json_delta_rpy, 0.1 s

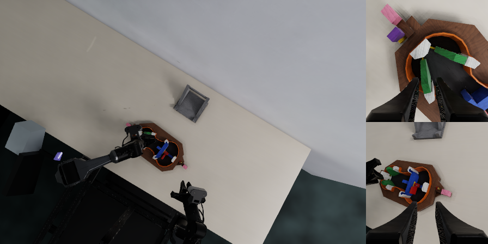R 232 -188 233, 46 47 -76, 21 -88 -42, 24. L 286 117 96, 11 15 -98, 66 -75 -4, 24. Camera 399 -84 1314, 7 5 -100, 50 -86 -1

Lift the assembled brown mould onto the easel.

{"right": {"position": {"x": 2.9, "y": -0.4, "z": -3.5}, "rotation": {"roll": 1.4, "pitch": 2.6, "yaw": -2.5}, "grip": 0.32}, "left": {"position": {"x": 1.9, "y": 2.7, "z": 1.4}, "rotation": {"roll": 0.5, "pitch": 0.7, "yaw": -4.1}, "grip": 0.32}}
